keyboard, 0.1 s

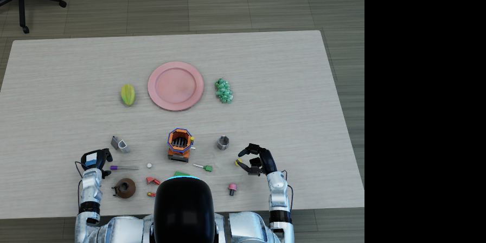R 186 940 246, -99 -5 14, 14 -1 99, 19, tips -51 70 118, -48 94 126, -62 41 42. L -297 1041 248, 20 98 -2, 1 2 100, 33, tips 7 67 132, 8 106 130, 45 43 58. Camera 1082, -1 92 38, 100 1 0

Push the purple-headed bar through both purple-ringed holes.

R> z7 L> x3
